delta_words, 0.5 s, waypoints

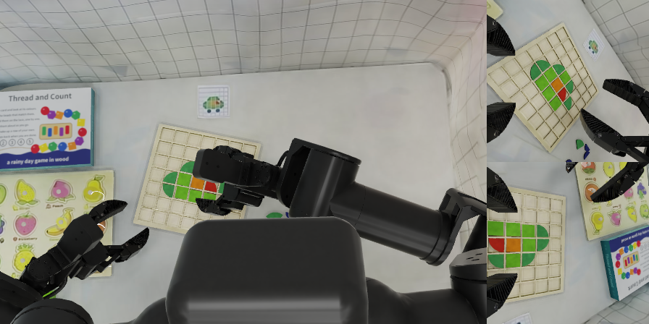R -71 1157 158, -56 82 12, 21 -1 98, 75. L -215 1168 81, 53 71 46, 66 0 -76, 58. Camera 1264, 0 99 17, 100 0 0

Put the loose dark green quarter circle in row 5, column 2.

R left 3 up 4 near 1 tipleft 1 open 1 L right 1 up 2 away 2 tipaway 0 open 1
